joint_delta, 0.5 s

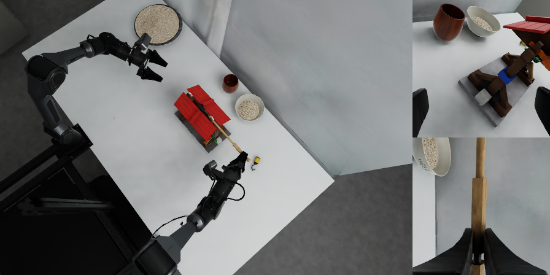R joints 3 99 -46 -22 -37 -73, 470 -224 204, 93 28 -24, 25 -1 97, 11. L joints 19 113 -73 -74 64 89, 457 249 170, 46 -78 -43, -63 -63 46, 96. Camera 259 -277 1132, 16 20 -97, 77 -64 0

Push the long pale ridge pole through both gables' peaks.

R540500497564510450489 L500500500500500500501
